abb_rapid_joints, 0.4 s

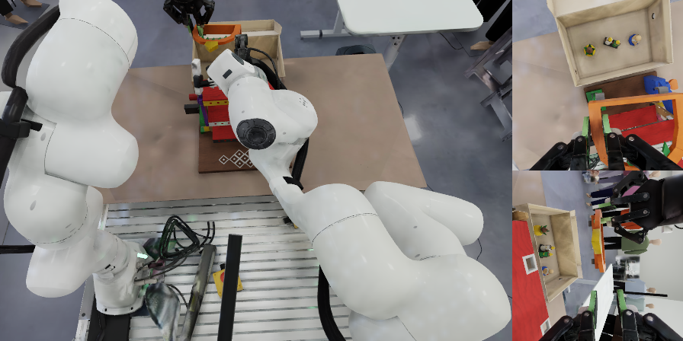R joints -20 -58 63 -144 -8 171 -26, 421 -17 377, 95 6 -29, 30 0 96, 30. L joints -95 23 81 -86 -22 96 -6, 542 106 337, 6 -3 -100, -13 -99 3, 17. Camera -193 -21 939, 43 -2 -90, -7 -100 -1
T_ROB_R: MoveAbsJ [-20.4,-58.2,62.8,-144.2,-7.7,170.7,-25.7], vmax, fine, tool0;
T_ROB_R: g_MoveTo 29.6;
T_ROB_L: MoveAbsJ [-95.3,22.8,81.2,-85.7,-21.7,96.0,-5.9], vmax, fine, tool0;
T_ROB_L: g_MoveTo 16.6;

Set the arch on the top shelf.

T_ROB_R: g_MoveTo 29.4;
T_ROB_L: MoveAbsJ [-92.3,24.5,78.7,-81.8,-23.1,92.8,-6.8], vmax, fine, tool0;
T_ROB_L: g_MoveTo 0.4;
